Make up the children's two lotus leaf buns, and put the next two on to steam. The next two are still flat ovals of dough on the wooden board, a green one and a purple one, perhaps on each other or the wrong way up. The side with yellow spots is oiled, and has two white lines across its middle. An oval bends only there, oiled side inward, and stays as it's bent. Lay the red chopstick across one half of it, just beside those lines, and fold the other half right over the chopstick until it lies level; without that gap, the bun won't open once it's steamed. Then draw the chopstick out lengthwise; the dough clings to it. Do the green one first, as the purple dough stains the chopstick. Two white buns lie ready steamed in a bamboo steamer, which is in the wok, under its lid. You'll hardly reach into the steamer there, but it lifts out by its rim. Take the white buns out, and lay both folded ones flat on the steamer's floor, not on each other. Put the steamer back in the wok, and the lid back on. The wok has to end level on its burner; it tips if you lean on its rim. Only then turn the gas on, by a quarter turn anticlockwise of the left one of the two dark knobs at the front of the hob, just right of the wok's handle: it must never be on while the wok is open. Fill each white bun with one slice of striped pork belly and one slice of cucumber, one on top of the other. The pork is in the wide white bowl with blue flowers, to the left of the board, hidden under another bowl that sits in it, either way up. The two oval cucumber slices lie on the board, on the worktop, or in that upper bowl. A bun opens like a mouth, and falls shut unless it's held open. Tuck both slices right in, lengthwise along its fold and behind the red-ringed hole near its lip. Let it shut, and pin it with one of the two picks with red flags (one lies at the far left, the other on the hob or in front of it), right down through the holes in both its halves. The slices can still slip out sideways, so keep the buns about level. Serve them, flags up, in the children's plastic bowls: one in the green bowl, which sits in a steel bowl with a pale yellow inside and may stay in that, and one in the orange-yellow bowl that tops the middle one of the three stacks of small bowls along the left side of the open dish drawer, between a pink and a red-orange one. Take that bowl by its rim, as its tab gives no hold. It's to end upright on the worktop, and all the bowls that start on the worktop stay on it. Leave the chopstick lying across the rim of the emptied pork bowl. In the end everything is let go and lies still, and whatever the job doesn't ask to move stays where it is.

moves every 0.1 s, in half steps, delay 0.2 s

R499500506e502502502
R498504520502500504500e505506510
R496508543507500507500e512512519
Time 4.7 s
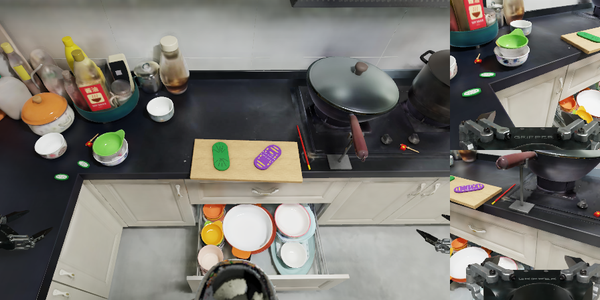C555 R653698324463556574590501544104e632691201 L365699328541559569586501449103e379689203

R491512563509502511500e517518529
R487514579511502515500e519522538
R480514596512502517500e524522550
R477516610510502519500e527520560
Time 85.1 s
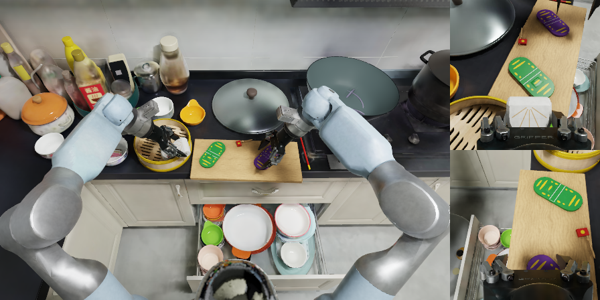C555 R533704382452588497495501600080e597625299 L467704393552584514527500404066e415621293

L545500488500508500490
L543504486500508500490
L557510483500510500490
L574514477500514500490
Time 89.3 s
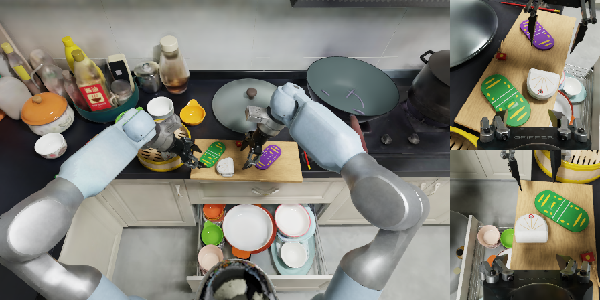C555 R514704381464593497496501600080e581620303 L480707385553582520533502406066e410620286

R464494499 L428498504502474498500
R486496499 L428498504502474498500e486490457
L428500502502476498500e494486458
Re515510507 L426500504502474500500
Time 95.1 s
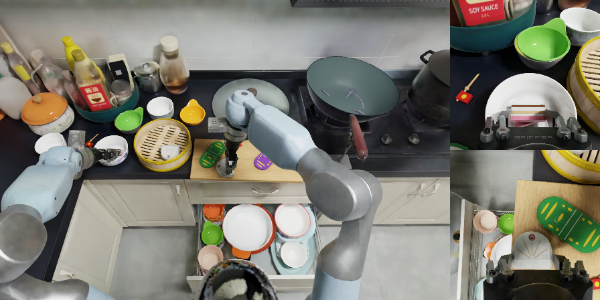C555 R504714381487599498495501600066e565621308 L392720403508576564599500487055e406617276

hold
R502500500499500516490
R502500500499500530490
R506500499497502536490 L500474500
R497500494497500532490 L500452500
R497500494498498522490 L498448504
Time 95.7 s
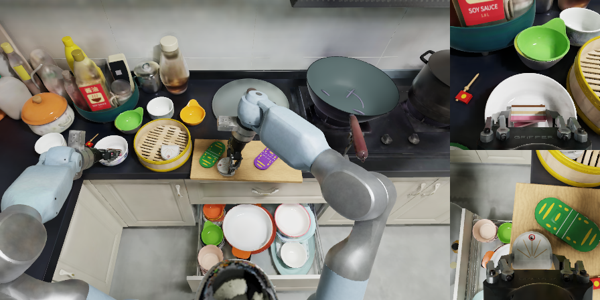C555 R505714381470595498496501600066e574623308 L392719402509577563599500487055e407617275

R497500494500498518490 L498458504
R497500494499500516490 L500466500
R500500496497500514490 L498466502
R498500496499500512490 L498470502
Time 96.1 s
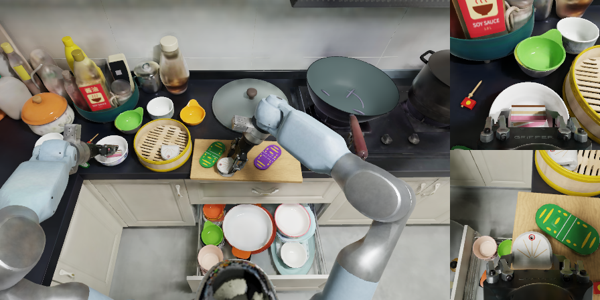C555 R505714381456590497495501600066e585627308 L392710403508577564599500487055e408615273

R498500498499500510490 L498476502e522488504
R498500498499500508490 L500480502e525488506
L496488502
R500500498500500518490 L498498500
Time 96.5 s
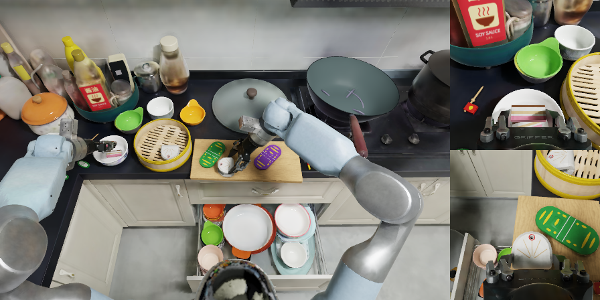C555 R505713381450586496495501600066e591629308 L392705403508576564599500487055e411613272

R500500498499500532490
R506502499497500538490
R500498498497500538490 Le517494511
R500500498497500536490 Le521492510
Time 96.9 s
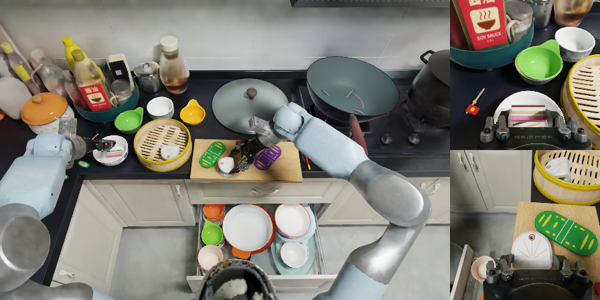C555 R505713381432573496494501600066e600637308 L392705403508576564599500487055e413612273

R500500498497500536490
R500500498497500536490
R502500500497500538490
R502500500497500538490
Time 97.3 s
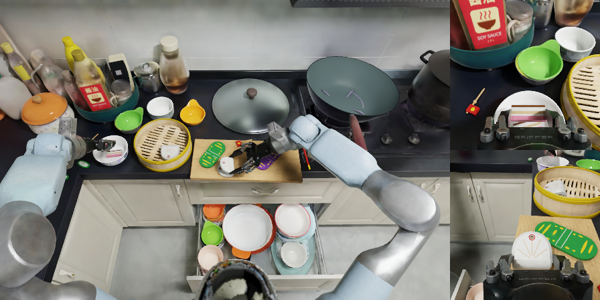C555 R505713381417555494494501600066e609646308 L392705403508576564599500487055e414612274

R504500500497502536490
R504500500498502520490 Le511496507
Le511496507
hold
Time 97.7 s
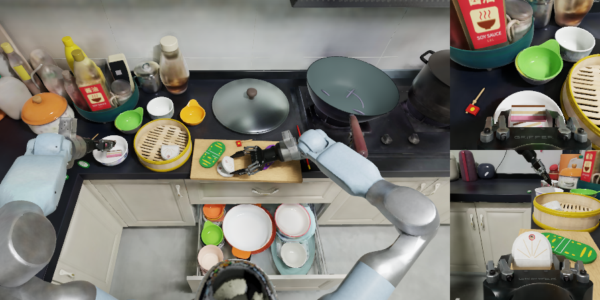C555 R506713381406534495495501600066e615656308 L392705403509576564599500487055e415611274

hold
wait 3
L530500493500514498490
L559500487502526498490
L561498487504524498490
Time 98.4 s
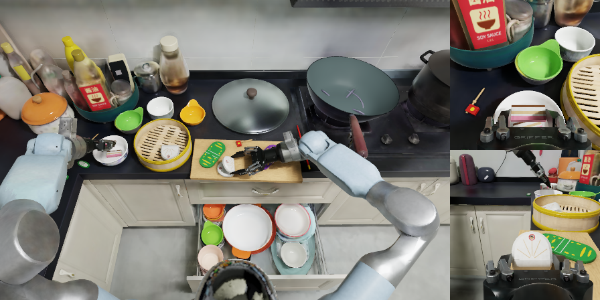C555 R506713381406534494494501600066e616657308 L394705402511577563599500483055e415611274

L567496486504524498490
L571498486502528496490
L565498486502526496490
L563496488504526498490
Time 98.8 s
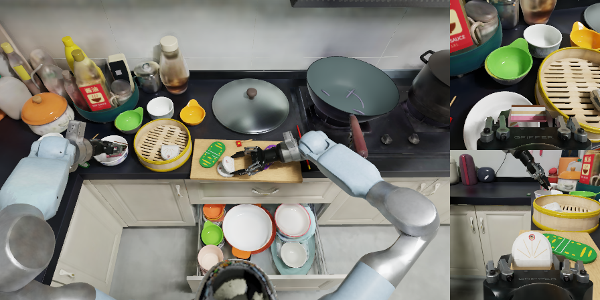C555 R506713381406534494494501600066e616657308 L408705400525575561593498465055e414611272

L571496486504528498490
L565496486504526498490
L563498486502526498490
L569498486502528496490
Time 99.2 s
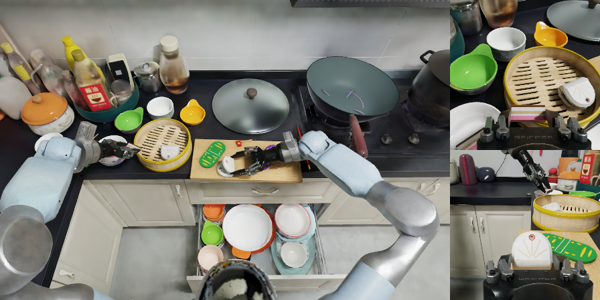C555 R506713381406534494494501600066e616657308 L421705397537573557585498448055e413612272

L563498488504526498490e486510503
L561500489504524498490
L573498486502528496490
L567500486502526498490
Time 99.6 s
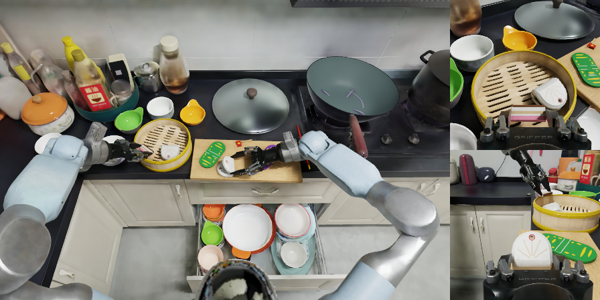C555 R506713381406534494494501600066e616657308 L436705394550571549572497431055e411613273

L561498489504526498490
L569498484504528498490
L561500487502524498490
L563500486502526498490
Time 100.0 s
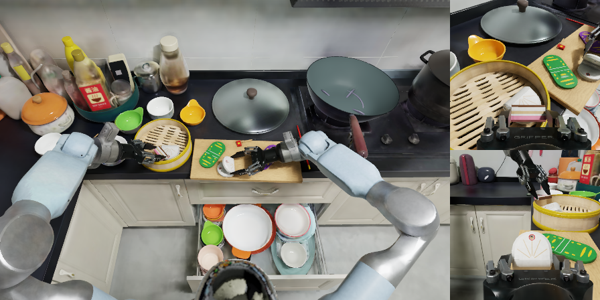C555 R506713381406534494494501600066e616657308 L448705391559569541559497419055e411614276

L569500488504530498490
L563500488504526498490
L563498488502524498490
L567498486502528498490
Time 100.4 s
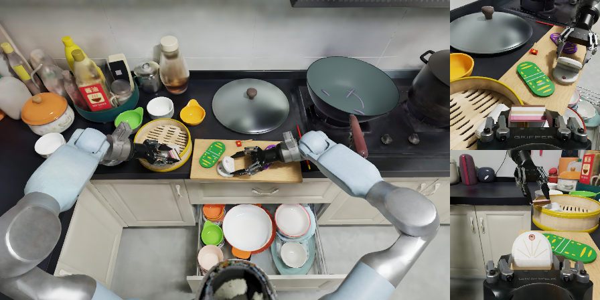C555 R506713381406534494494501600066e616657308 L463705387568567529541497409055e412616281

L563498488504526498490
L561504489504526498490
L567508486504530498490
L561508489502526500490
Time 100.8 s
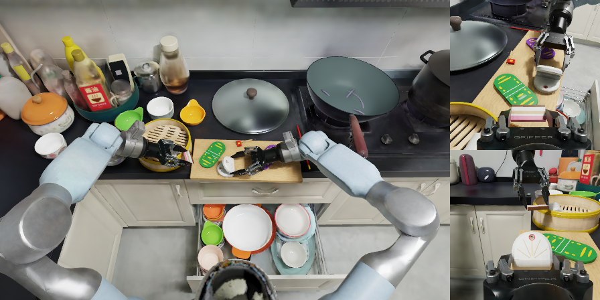C555 R506713381406534494494501600066e616657308 L475705384574565518525499403055e414618287

L559516491502522500490
L564524492504520498490e513518539
L557528491502518498490
L558528497500510500490
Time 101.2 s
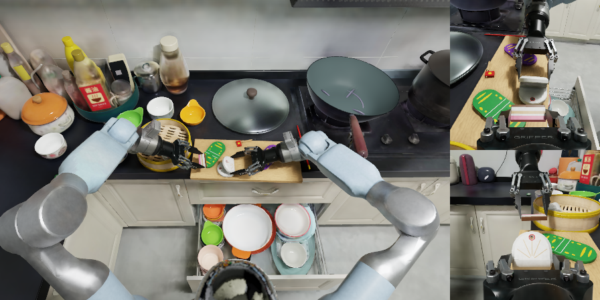C555 R506713381406534494494501600066e616657308 L488708382576564506508500400055e418620294

L562528503
L556526501
L542518498
L536512501
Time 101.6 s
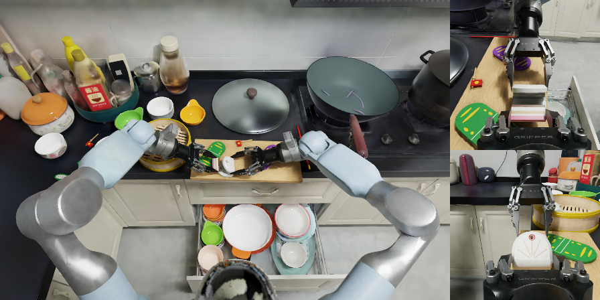C555 R506713381406534494494501600066e616657308 L500714382576564503504500400055e422622300

L526506502
L516504499
L506500501500500500514
L504500500500500500509e492504501
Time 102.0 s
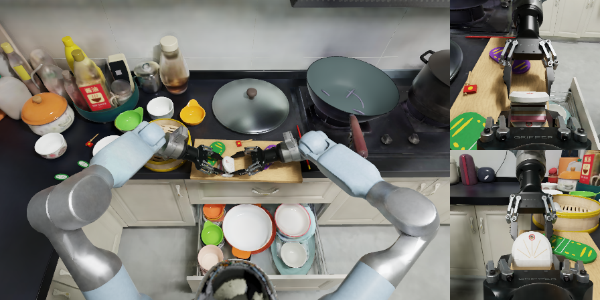C555 R506713381406534494494501600066e616657308 L504715382577564503503500400055e424623302

L502498500500500500507e490504499
hold
hold
hold
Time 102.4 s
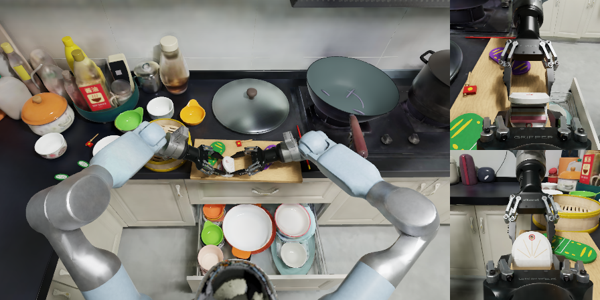C555 R506713381406534494494501600066e616657308 L504715382577564503503500400062e423623302

L474488500500500498500
L454478498
L446474503
L470482503
L458472502503498490500
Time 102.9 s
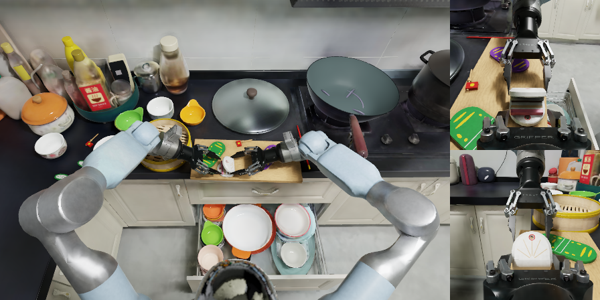C555 R506713381406534494494501600066e616657308 L498712381577563502503499400062e419624300

L438458497502500478500
L450472500501498486500
L482492506
hold
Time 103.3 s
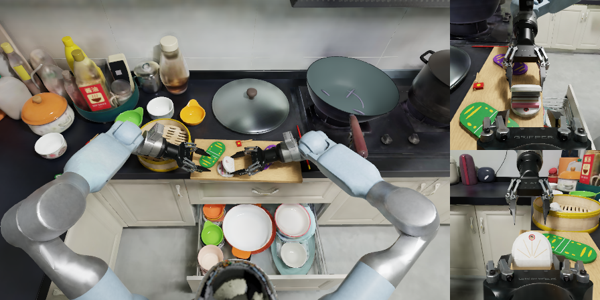C555 R506713381406534494494501600066e616657308 L488706381583556503504500400062e412625297

hold
hold
L472494500502492500500
L442490499502486498500
L424490499500482498500
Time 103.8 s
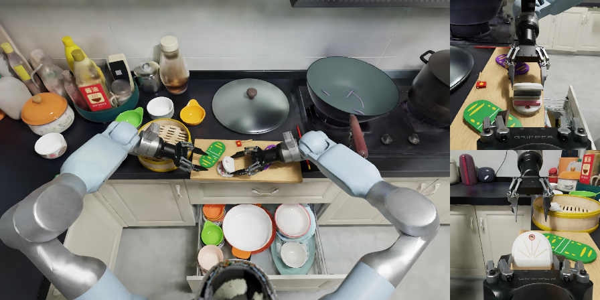C555 R506713381406534494494501600066e616657308 L485705381583556506507501400062e409626294

L452496498500488500500
L452492498500490500500
L438492497500486500500
L424492499500482500500
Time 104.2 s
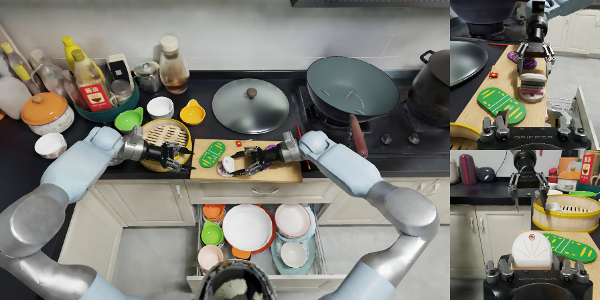C555 R506713381406534494494501600066e616657308 L475704381582555513515501401062e404625287

L454494498500488500500
L452494498502488500500
L438494497502486500500
L424494499500482498500
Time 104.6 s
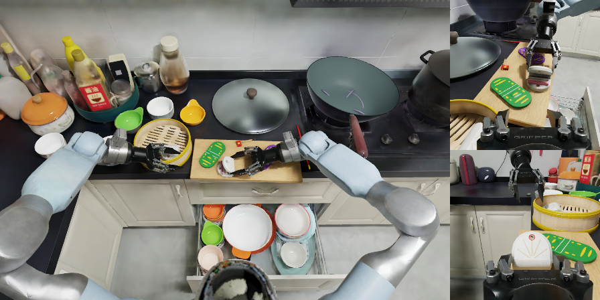C555 R506713381406534494494501600066e616657308 L464703381581555521524501403062e399625281

L452496500500488498500
L452498500500488500500
L438498499500486500500
L424496499502482500500
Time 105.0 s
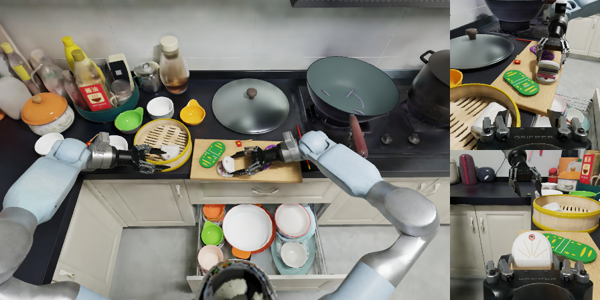C555 R506713381406534494494501600066e616657308 L450702381578555530535501406062e395626273

L448498499502488500500
L452496498500488500500
L438500499500486500500
L422500501502482500500
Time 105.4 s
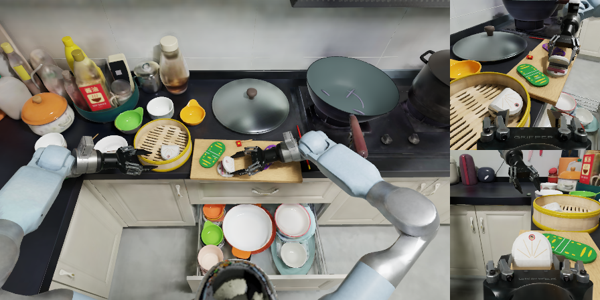C555 R506713381406534494494501600066e616657308 L440701381576554536543501410062e392626268

L448500501500488500500
L450498498500488500500
L438498497500484498500e483512471
L422500499502482498500
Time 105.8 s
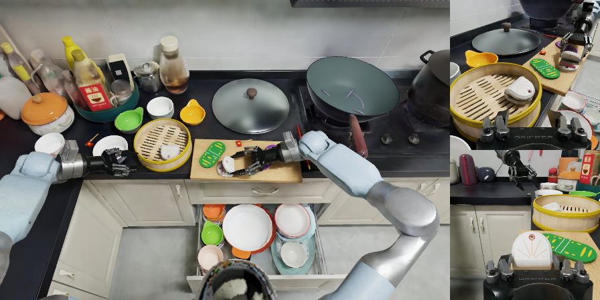C555 R506713381406534494494501600066e616657308 L428701381572554543551501414062e390627263

L448500501502488500500
L448500501500488500500
L438502499500486500500
L424504499502482500500
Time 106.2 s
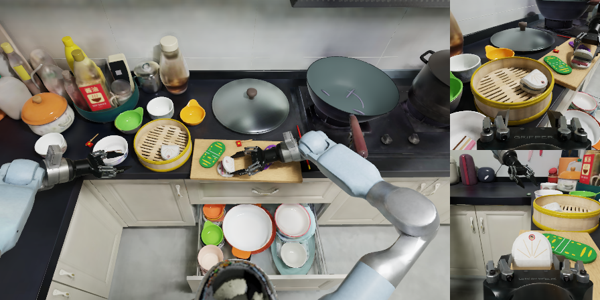C555 R506713381406534494494501600066e616657308 L416701381568554551559501420062e388629259

L450502500502488500500
L450504500500488498500
L436508500500484498500
L422514499500482500500
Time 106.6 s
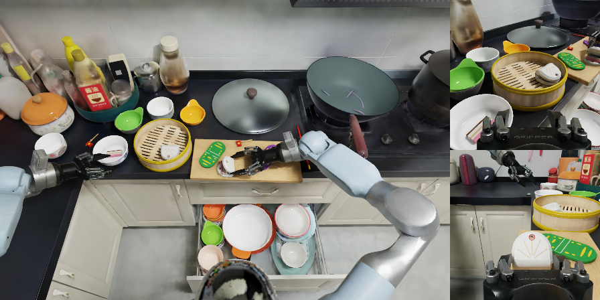C555 R506713381406534494494501600066e616657308 L404702381563553557567501425062e386630256

L450508500502488500500
L452510500502488500500
L440516499502484498500
L426522498500482498500
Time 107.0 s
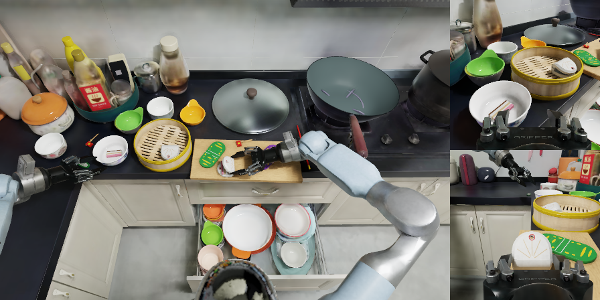C555 R506713381406534494494501600066e616657308 L392704381557553563574502432062e384632254

L452514498500488500500
L450514500500488500500
L440520499502484500500
L430526498502482500500
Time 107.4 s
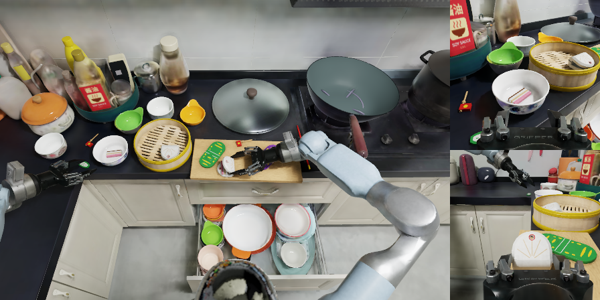C555 R506713381406534494494501600066e616657308 L380707381551552569580501440062e383635253

L454518498500488498500
L462512499500490498500
L462512499500490500500
L464516499500492500500
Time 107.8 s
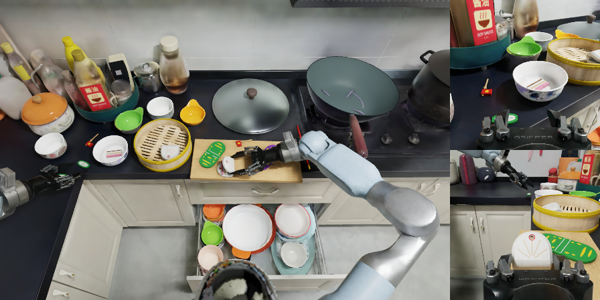C555 R506713381406534494494501600066e616657308 L370711381544552573585501448062e381637253

L470510501500494500500
L476510498500494500500
L480508498
L484508499500496500500
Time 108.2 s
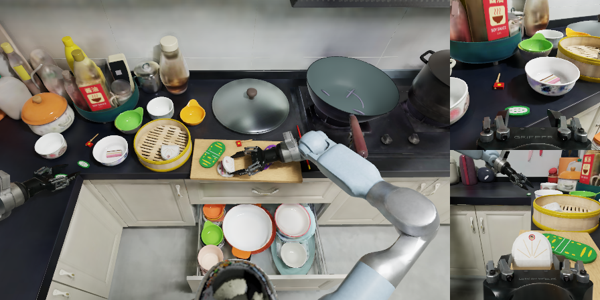C555 R506713381406534494494501600066e616657308 L364713380540552575588501452062e380638253

L486506501
L488506499500496498500
L490506499
L490506499500496500500
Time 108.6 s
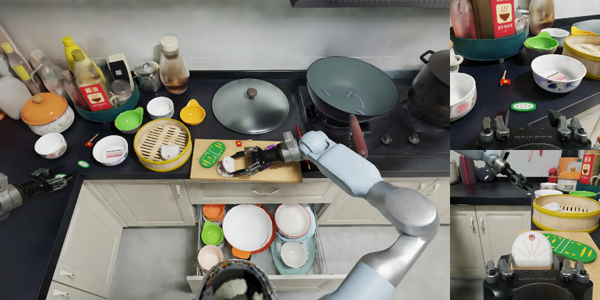C555 R506713381406534494494501600066e616657308 L361714380539552576589501454062e380639253

L488504499
L494502499
hold
hold
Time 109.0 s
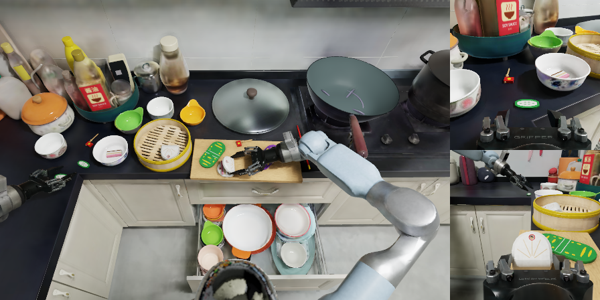C555 R506713381406534494494501600066e616657308 L359715380538552577590501456062e379639253

hold
L512516523
L524530546
L523530538
L519524529
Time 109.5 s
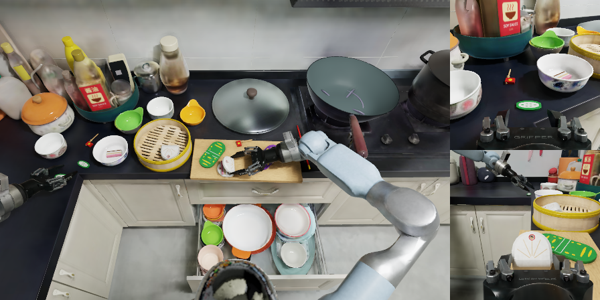C555 R506713381406534494494501600066e616657308 L361717385537551577590501456062e379641255

L515522531
L517524531
L512524527
L508516517
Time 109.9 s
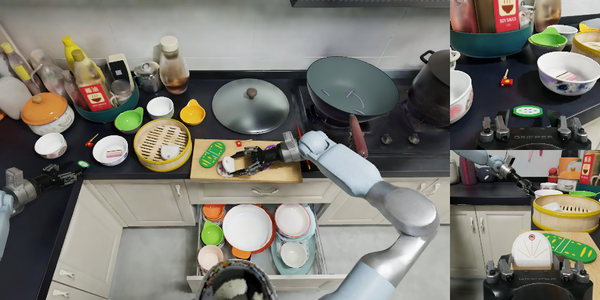C555 R506713381406534494494501600066e616657308 L365722391538551577590501456062e377644259

L503508506
hold
hold
hold
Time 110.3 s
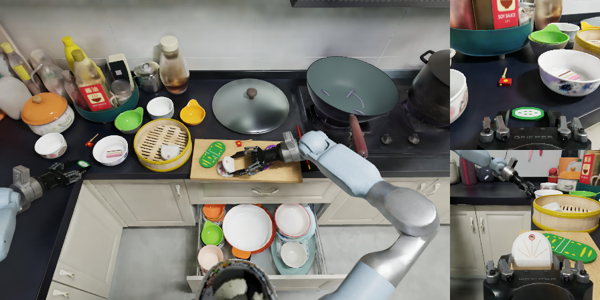C555 R506713381406534494494501600066e616657308 L366724393538551577590501455062e377645261

L500500502500500500460
L500500502500500500460
L500500500500500500460
L500502500500500500460
L500502500500500500460
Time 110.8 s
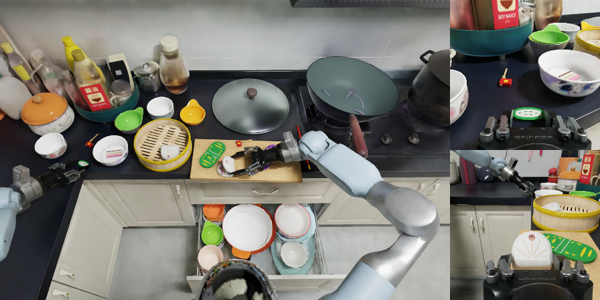C555 R506713381406534494494501600066e616657308 L366724393538551577590501455050e377645261

L500502500500500500460
L500476500
L500450500
L500456502
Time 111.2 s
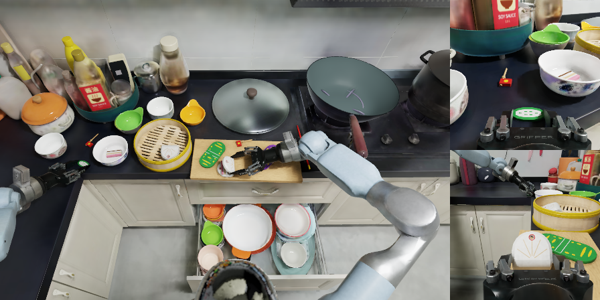C555 R506713381406534494494501600066e616657308 L365723393538552577590500456050e377645261

L498482500
hold
hold
hold
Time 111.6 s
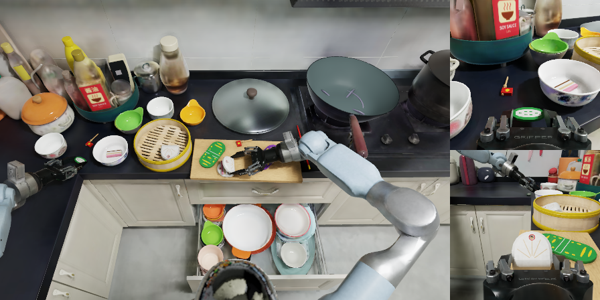C555 R506713381406534494494501600066e616657308 L365718393538551577590501456050e378642260

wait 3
L527490488500506500490
L552480473500514500490
L564472468502518500490
L536482481500510500490
L536484479500510500490
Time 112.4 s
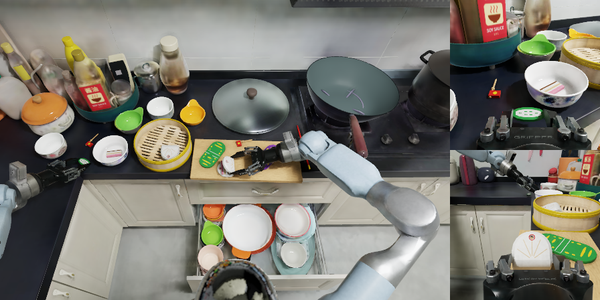C555 R506713381406534494494501600066e616657308 L374714389544551574586501449050e380640257

L550478472500514500490
L561472467502516500490
L538482479502510500490
L538486479500510500490
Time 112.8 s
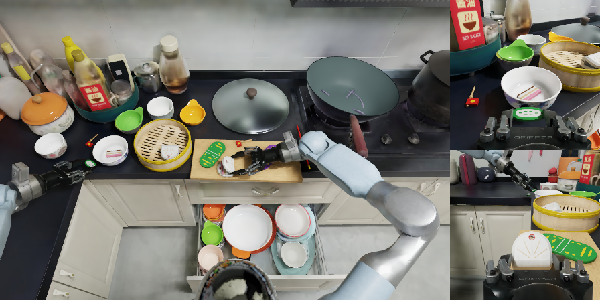C555 R506713381406534494494501600066e616657308 L383710383550550570581500442050e381636254

L552482471500514500490
L564474468500518502490
L538484481500510502490
L541488484500510500490
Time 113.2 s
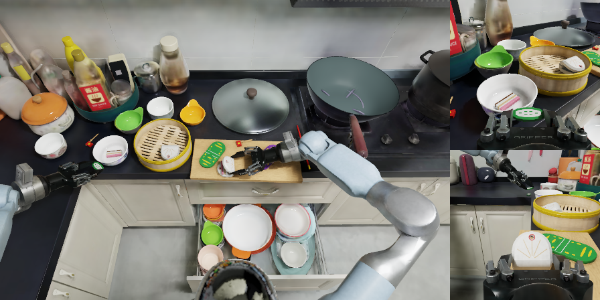C555 R506713381406534494494501600066e616657308 L393706378557550565575500434050e383633251

L556488479500514500490
L568482476502518500490
L545486486502512500490
L545492490500512500490
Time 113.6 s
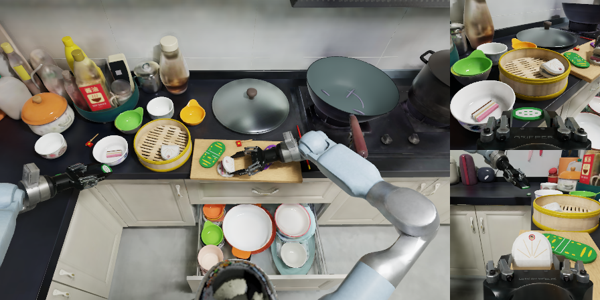C555 R506713381406534494494501600066e616657308 L404703374563550560569500427050e385631249

L561492489500516500490
L575492485502518500490
L547498490500510500490
L548500494500510500490e511488509
